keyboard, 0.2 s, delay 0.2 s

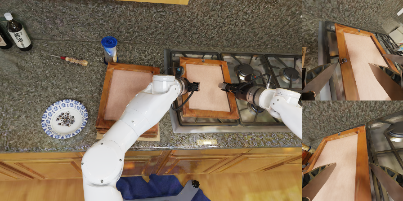R 451 776 562, -30 66 69, 93 35 8, 85. L 261 778 558, 52 65 56, 86 -41 -31, 85. Camera 878, 9 86 51, 99 -11 0

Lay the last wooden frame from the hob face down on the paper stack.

R> w1 x1 L> x1
